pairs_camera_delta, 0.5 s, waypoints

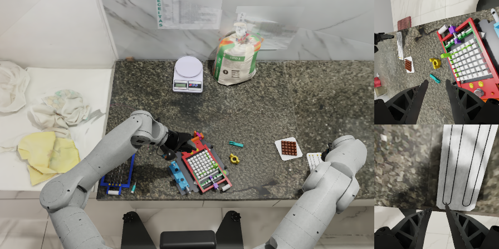R 565 249 1208, -2 60 80, 99 -10 9, 25. L 23 98 1110, 70 33 63, -72 34 61, 31. Camera 1236, 2 -47 -88

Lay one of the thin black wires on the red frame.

R: position x=+19 y=+1 z=+1 rotation rx=-0.7 ry=+3.3 rz=+3.6 grip=+1 | L: position x=+0 y=+0 z=+0 grip=+1
